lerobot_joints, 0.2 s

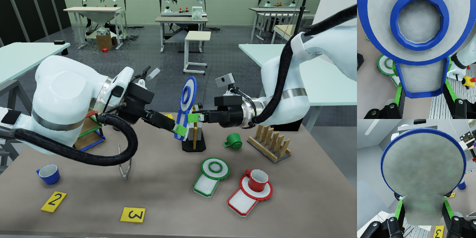R joints 11 3 5 -136 92 83 -107, 365 -15 254, -31 94 12, 80 33 -50, 64. L joints -102 -44 57 -152 -34 168 49, 341 3 228, 1 -86 -51, -80 -31 51, 64. Camera -94 1 563, 83 1 -57, 1 -100 1
{"right_j1.pos": 10.6, "right_j2.pos": 3.3, "right_j3.pos": 5.0, "right_j4.pos": -136.2, "right_j5.pos": 92.3, "right_j6.pos": 83.1, "right_j7.pos": -106.9, "right_grip.pos": 72, "left_j1.pos": -102.0, "left_j2.pos": -44.4, "left_j3.pos": 57.2, "left_j4.pos": -152.5, "left_j5.pos": -34.3, "left_j6.pos": 167.9, "left_j7.pos": 49.1, "left_grip.pos": 72}

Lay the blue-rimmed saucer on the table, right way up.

{"right_j1.pos": 10.6, "right_j2.pos": 3.4, "right_j3.pos": 5.0, "right_j4.pos": -136.2, "right_j5.pos": 92.3, "right_j6.pos": 83.1, "right_j7.pos": -107.0, "right_grip.pos": 28, "left_j1.pos": -102.3, "left_j2.pos": -44.3, "left_j3.pos": 57.6, "left_j4.pos": -152.1, "left_j5.pos": -34.2, "left_j6.pos": 167.3, "left_j7.pos": 49.3, "left_grip.pos": 28}
